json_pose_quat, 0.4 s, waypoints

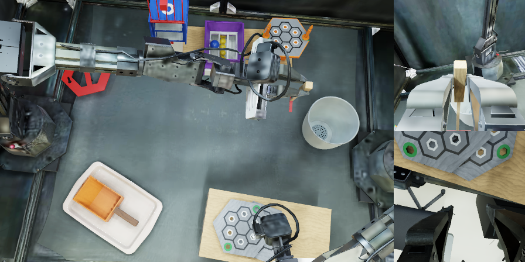R -282 -150 143, 0 1 -100, 28 -96 -1, 42. L 81 -163 284, 3 -98 -20, -98 2 -21, 13. Camera -225 24 916, 29 2 -96, 10 -99 1
{"right": {"position": [-0.282, -0.150, 0.143], "rotation": [0.007, -0.990, -0.139, 0.000], "gripper": 0.042}, "left": {"position": [0.081, -0.163, 0.284], "rotation": [0.389, 0.492, -0.597, 0.500], "gripper": 0.013}}

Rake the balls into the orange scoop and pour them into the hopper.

{"right": {"position": [-0.283, -0.152, 0.138], "rotation": [-0.001, -0.990, -0.141, -0.002]}, "left": {"position": [0.094, -0.210, 0.292], "rotation": [0.492, 0.470, -0.551, 0.482], "gripper": 0.000}}
